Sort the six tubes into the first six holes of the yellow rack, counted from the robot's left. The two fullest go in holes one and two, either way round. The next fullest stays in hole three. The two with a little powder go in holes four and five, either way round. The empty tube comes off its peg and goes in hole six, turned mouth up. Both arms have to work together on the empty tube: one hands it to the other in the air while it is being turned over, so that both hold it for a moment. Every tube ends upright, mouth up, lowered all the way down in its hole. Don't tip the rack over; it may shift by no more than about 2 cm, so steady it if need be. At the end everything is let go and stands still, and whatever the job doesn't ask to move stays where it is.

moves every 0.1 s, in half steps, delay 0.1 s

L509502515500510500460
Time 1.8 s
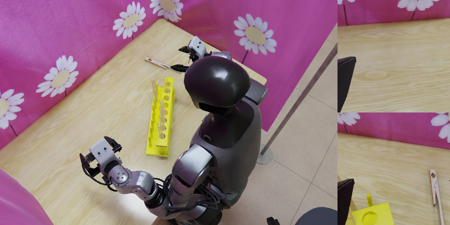C559 R507707440411530534536502593082e559720396 L443711353438531572576499565082e502722310

L517504527502518500460
L537508559504538499463
L553510580504552501483
L566512598506566501494
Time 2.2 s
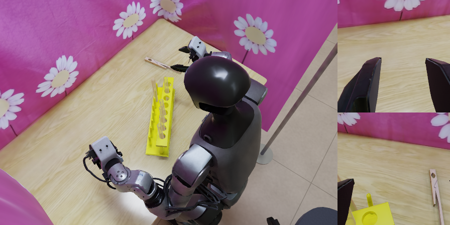C559 R507707440411530534536502593082e559720396 L446712358448530580583498555035e501722310

L571512603506570501500
L572512607506572499500
L573512607506572499500
L573514605506572499500
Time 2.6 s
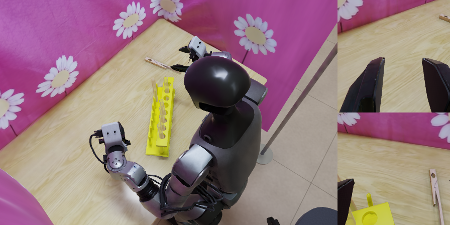C559 R507707440411530534536502593082e559720396 L457714376484527595598498518032e497720311

L574518601506572499500
L569518595504568499500
L566520590504566499500
L553516570502550500500
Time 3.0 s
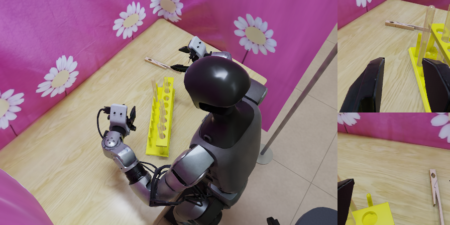C559 R507707440411530534536502593082e559720396 L469716395525523594597497475032e490718320

L539514550502538500500
L521508525500520500500
L508500513502510502500
L503494504
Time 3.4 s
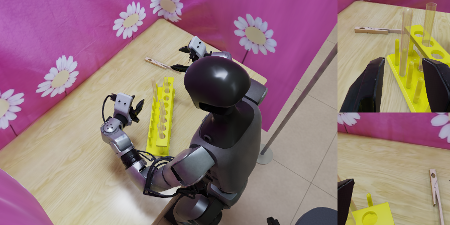C559 R507707440411530534536502593082e559720396 L475719403544522587590496456032e486716328

L501488504
L501488504
L501488504
L500492502
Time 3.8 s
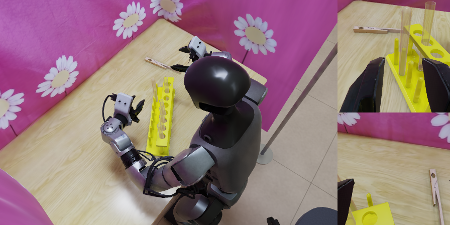C559 R507707440411530534536502593082e559720396 L475719403544522587589497455032e486716328

L500494502
L500496502
L498496500
hold
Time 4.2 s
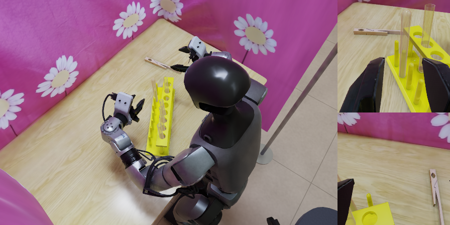C559 R507707440411530534536502593082e559720396 L476718403545522587589498455032e486716329

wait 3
L508504513498498498500
L516508524
L530512544494500499500
L538516554492502501500
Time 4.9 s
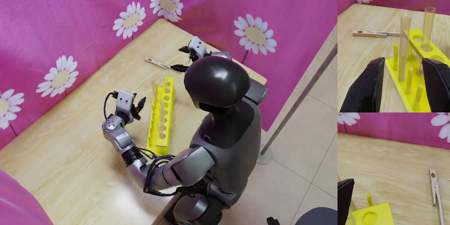C559 R507707440411530534536502593082e559720396 L477718406545521587589497455032e487716330

L541522562490500500500
L543526561490500500500
L539526558492500499500
L536524555492500501500
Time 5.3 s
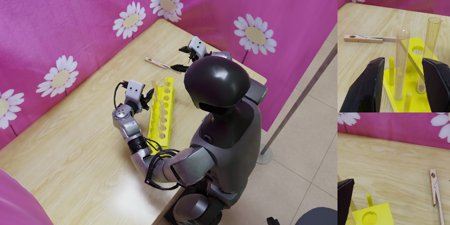C559 R507707440411530534536502593082e559720396 L484720416545524586589495454032e488716338

L526522546
L523520539
L514514522498500500489
L507508507500500500489
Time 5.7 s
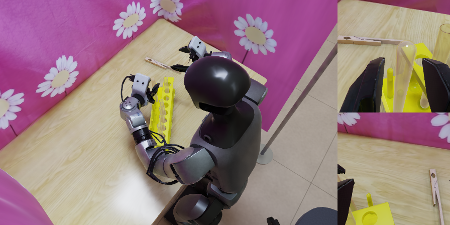C559 R507707440411530534536502593082e559720396 L488723424545527585589494455032e490715343

L504500501500502502473
L504500501500502502478
L504502501500502500487
L504502501500500502487
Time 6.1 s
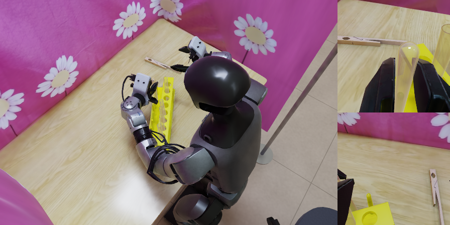C559 R507707440411530534536502593082e559720396 L489723424545526585589494455014e491714344

L504502501500500500487
R500500500500500500463 L504482501
R500500500500500500463 L502462500
R500500500500500500477e489502496 L500426500
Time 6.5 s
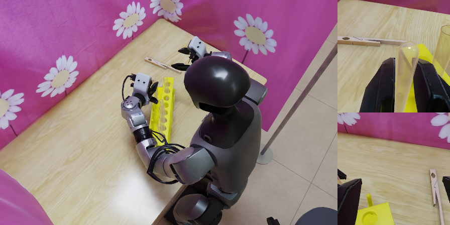C559 R507707440411530534536502593059e559720396 L489722425545527585589494455014e490714345

Re489502496 L498400500
L498388498
L495390497501500492490
L473418499506494464490
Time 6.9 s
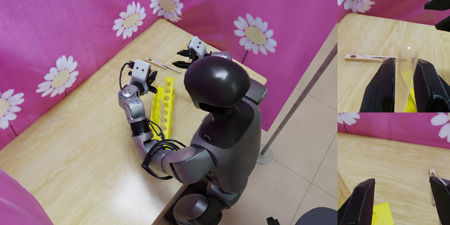C559 R507708441411531534536502593046e558720395 L488705425544527586589496455014e487709348

L453446500514488441490
L438466503517484424490
L434468503521484423490
L434470503521484421490
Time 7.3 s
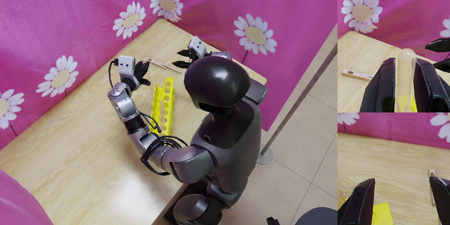C559 R507707441411531534537502593046e558720395 L480696426543507590587470461014e486706351

L434468503523484423490
L432464504523484423490
L432464504523484425490
L430464504523484425490
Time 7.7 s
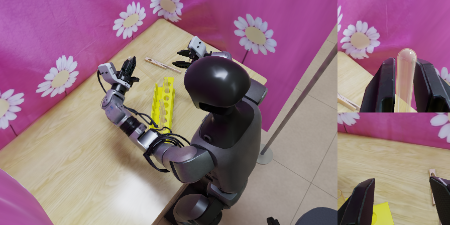C559 R507707441411531534537502593046e558720395 L469692427529479593570438464014e488705353

L429466502523484423490
L427466503523484423490
L429466500523484423490
L437468501521488431490
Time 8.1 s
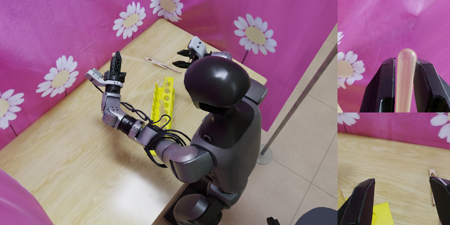C559 R507707441411531534537502593046e558720395 L458688427508461592545419462014e488703356

L445472501518490440490
L467482500512494463490
L486490500507498483490
L498492500
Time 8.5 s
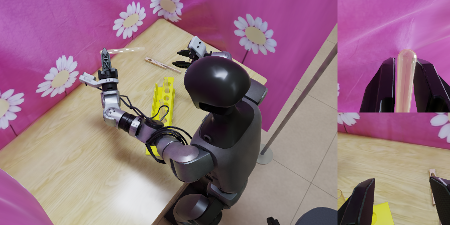C559 R507707441411530534537502593046e558720395 L448684427484453587516412456014e488700358

L502492502
L505490503
L505490503
L505492503
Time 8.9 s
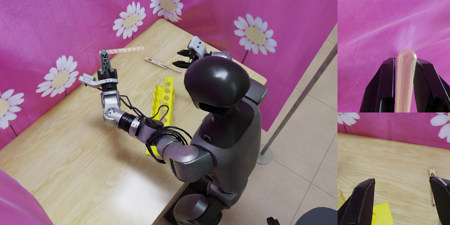C559 R507707441411530534537502593046e558720395 L448684427483453587515412455014e488700358

L505496503
hold
hold
hold
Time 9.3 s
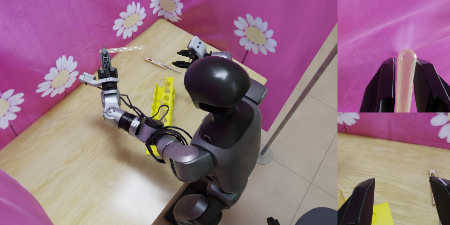C559 R507707441411530534537502593046e558720395 L448683427484453587515412455014e488700358

hold
L491490506493496493490
L482482511486492488490
L463462519476484478490
L450454525466478469490
L453462522468480469490
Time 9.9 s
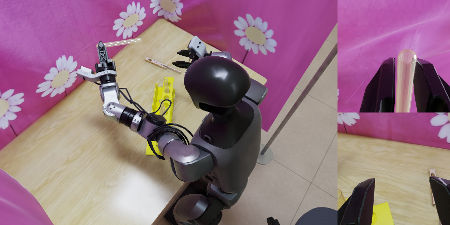C559 R507707441411530534537502593046e558720395 L445678431476464590510407465014e490697361

L456480514473482474490
L473498507485490484490
L489506504492496491490
L496510501
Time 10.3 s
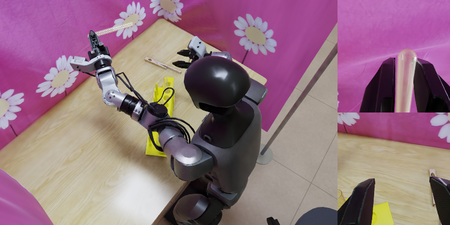C559 R507707441411530534537502593046e558720395 L440673434465479591500403477014e490690365

L498504500
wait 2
R496498499e500500500
R487496498504496501500e498500500
R472490493509490503500e494500501
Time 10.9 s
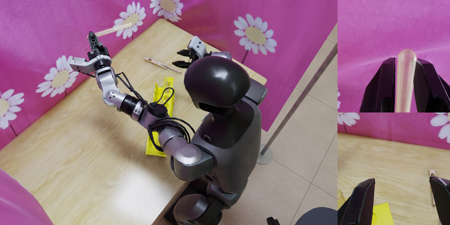C559 R507707441411530534537502593046e558720395 L439674434464480591499402478014e490690365

R455482488516484507500e492500501
R440472480518480511500e488498500
R428462472522476519500e486498500
R419450463525474524500e482498501
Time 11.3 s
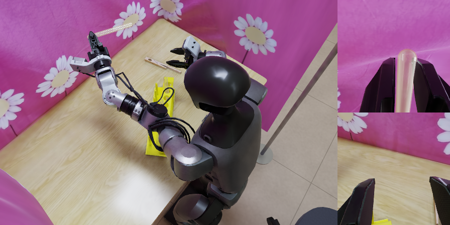C559 R499704439408523530530495595046e556720396 L439674434464480591499402478014e490690365

R411438453524472532500e480498501
R409422443523472541500e478496502
R413408434517474552500e476496502
R424394428510474559500e476494502
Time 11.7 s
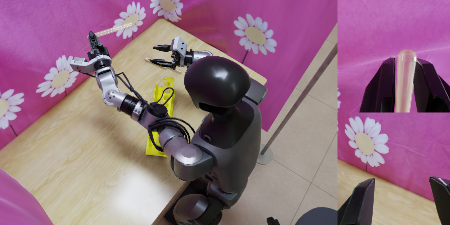C559 R485693432402501518518485597046e552719396 L439674434464480591499402478014e490690365

R439384427499476565500e474494502
R456380433488478569500e472492503
R474384442474482572500e474492501
R489392459461486570500e474492501
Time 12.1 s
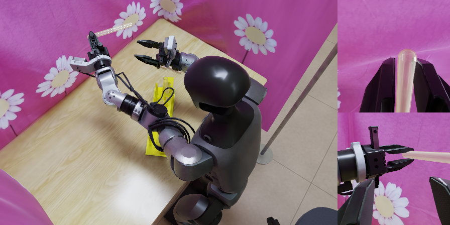C559 R474673421407464507511491599046e548718397 L439674434464480591499402478014e490690365

R500404478451488567500e474492501
R508424501440490561500e473490499
R510450523430492553500e473490499
R507474537424492542500e475490498
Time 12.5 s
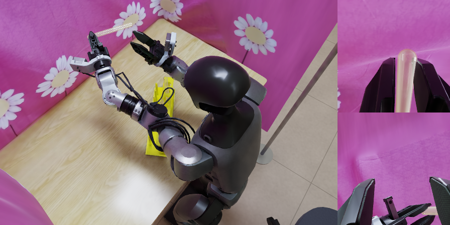C559 R474659419427434518504523597046e543716397 L439674434464480591499402478014e490690365

R500498547423494534500e476490500
R492522550421496524500e477490498
R489542551424496515500e479490498
R484554546429496510500e483492497
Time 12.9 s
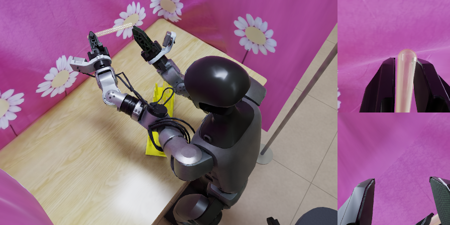C559 R474658426438435544495559581046e540715397 L439674434464480591499402479014e490690365

R482558538436498505500e484492499
R482560527443500502500e486492498
R485554519453498500500e487494498
R488542510465498498500e490494500
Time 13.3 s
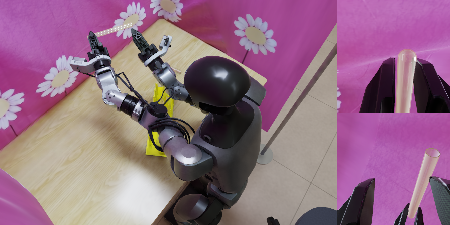C559 R471670434440457568493587548046e537714397 L439674434464480591499402479014e490690365

R491524506478498500500e492496499
R494508499490500500500e494496499
hold
R497496496
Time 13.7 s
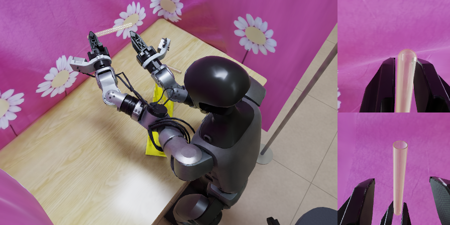C559 R470675435440467573494593536046e536713397 L439674434464480591499402479014e490690365

R499494496
R499492496
R500494498
R500494498
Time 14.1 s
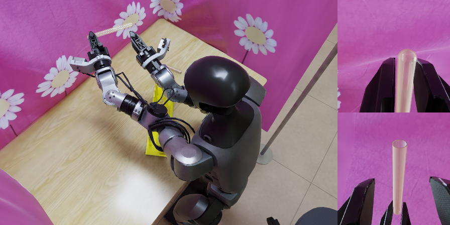C559 R470675435440468573494593536046e536713397 L439674434464480591499402479014e490690365

hold
hold
hold
hold
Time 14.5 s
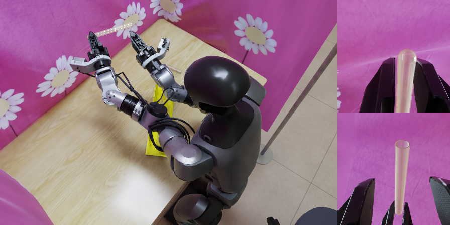C559 R470675435440467573494593537046e536713397 L439674434464480591499402479014e490690365

R489496508500500500488
R477492518500500500488
R463490533500500498493
R459494544
